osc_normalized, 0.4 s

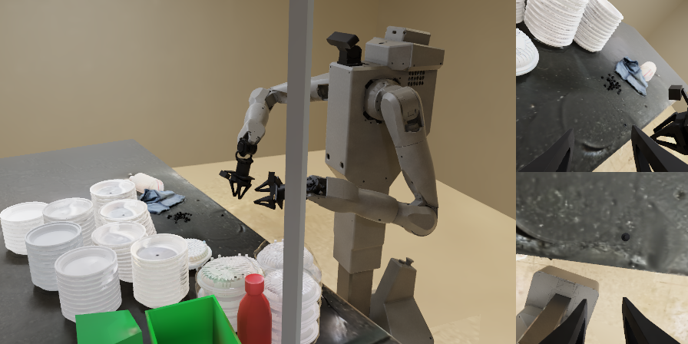R 511 -144 89, 25 8 -97, 34 -94 0, 30. L 514 121 192, 78 -57 -26, -36 -75 56, 50. Base. Camera 1073 1715 902, -31 -89 -34, -94 33 0

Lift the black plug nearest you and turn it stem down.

[0.000, 0.000, 0.000, 0.000, 0.000, 0.000, 0.32, 0.000, 0.000, 0.000, 0.000, 0.000, 0.000, -0.10, 0.119, -0.026, 0.000]
